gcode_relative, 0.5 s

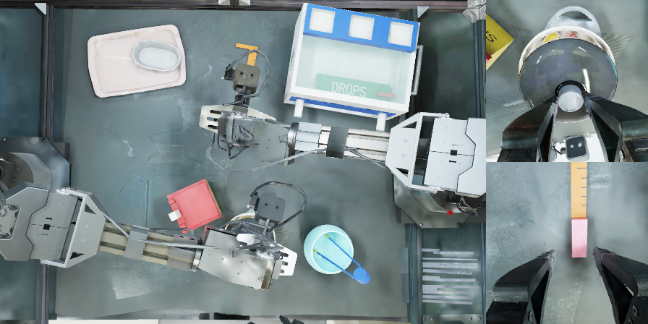R 138 -11 45, 25 -2 -97, -17 -99 -3, 39. L -137 -35 92, 0 3 -100, -26 -97 -3, 24. Camera 1 -1 861, 6 -3 -100, 0 -100 3

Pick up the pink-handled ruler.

T1 G91 G1 X3.5 Y0.4 Z-13.5 A0.0 B0.2 C0.1 S40.1
T2 G91 G1 X2.0 Y0.5 Z-7.3 A0.0 B0.0 C0.0 S9.0
